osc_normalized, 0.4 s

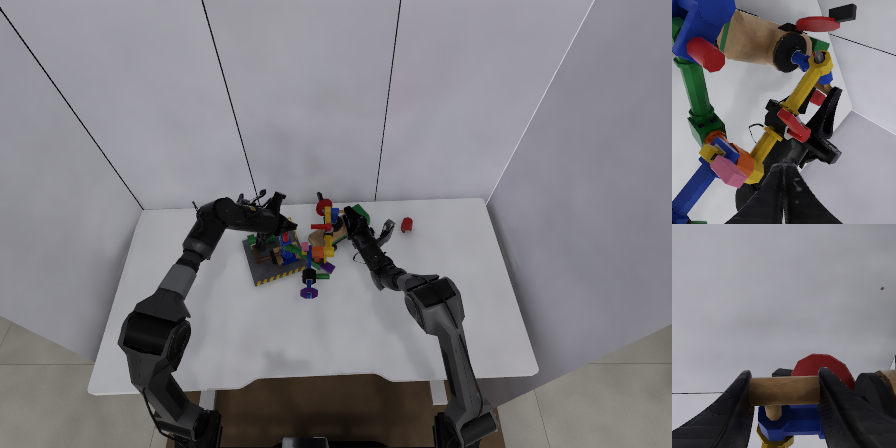R 544 -47 158, 88 46 6, 3 7 -100, 34. L 423 99 279, 36 -60 -72, 67 -36 64, 0. Camera -105 -28 1071, 56 1 -83, 2 -100 -1

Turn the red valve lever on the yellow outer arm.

[0.005, -0.002, 0.001, -0.004, 0.004, 0.001, 0.37, 0.063, -0.189, -0.102, 0.003, 0.031, -0.040, 1.00]
